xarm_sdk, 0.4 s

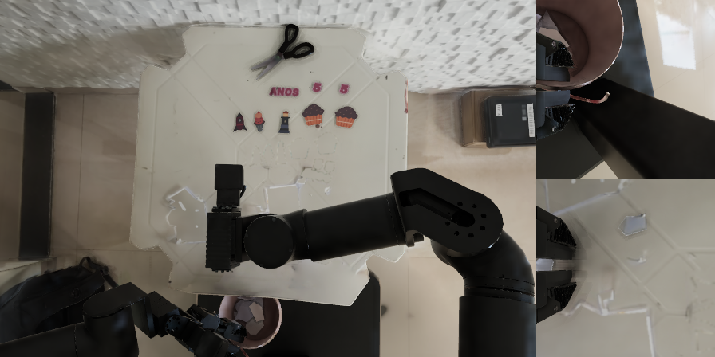R 263 103 14, 1 0 -100, 1 -100 0, 12. L 3 111 -35, -44 -52 -73, -88 43 22, 10. Camera 315 -4 895, 7 6 -100, 2 -100 -5
right.set_servo_cartesian([262.6, 102.9, 14.4, -179.7, -0.3, 0.4])
right.set_gripper_position(128)
left.set_servo_cartesian([2.6, 111.3, -35.0, 163.2, -40.3, -105.2])
left.set_gripper_position(105)

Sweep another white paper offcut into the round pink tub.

right.set_servo_cartesian([262.6, 101.2, 12.8, -179.9, -0.2, 0.2])
right.set_gripper_position(121)
left.set_servo_cartesian([2.8, 124.2, -34.4, 163.2, -40.2, -105.0])
left.set_gripper_position(0)
